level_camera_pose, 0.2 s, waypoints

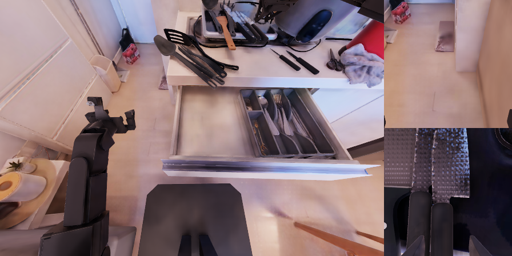R 264 185 584, -9 86 50, 98 -1 18, 36. L -279 386 293, -3 37 93, 100 1 2, 99. Base. Camera 282, 1 86 50, 100 -1 0
R566546396491586550598499518036 L430596323497537593600501502099 B500500500

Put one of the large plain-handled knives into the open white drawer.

R566547396492586550598499518035
